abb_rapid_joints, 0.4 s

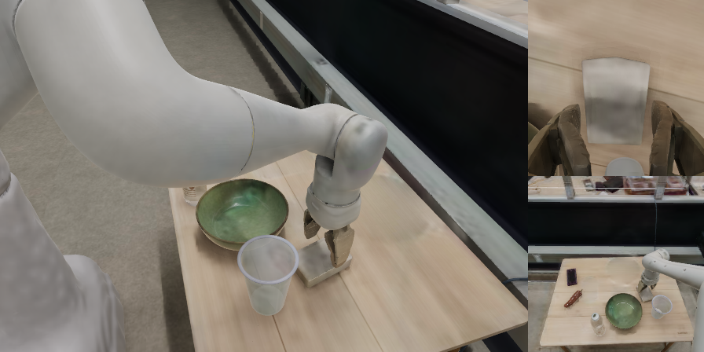R joints -13 53 41 73 -35 62 15, 605 -199 48, 0 1 -100, 23 -97 -1, 71. Camera 334 -622 621, 25 74 -62, 95 -32 0
MoveAbsJ [-13.5,52.6,40.6,72.5,-34.7,62.5,15.1], vmax, fine, tool0;
g_MoveTo 71.4;

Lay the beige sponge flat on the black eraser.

MoveAbsJ [-13.2,52.9,40.3,72.9,-35.1,62.2,15.8], vmax, fine, tool0;
g_MoveTo 75.9;
